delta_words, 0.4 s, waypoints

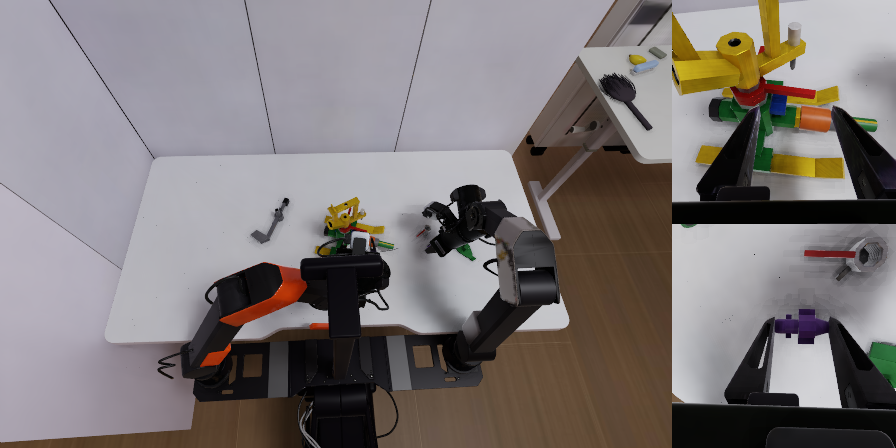R 278 883 424, -32 94 15, 75 15 64, 42. L 69 823 415, 12 37 92, 99 0 -13, 59. Camera 921, 1 87 49, 100 -1 0

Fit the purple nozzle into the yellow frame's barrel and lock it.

R right 8 down 2 near 4 tipaway 15 ccw 15 tipleft 11 close 42 L right 0 tipaway 0 open 1
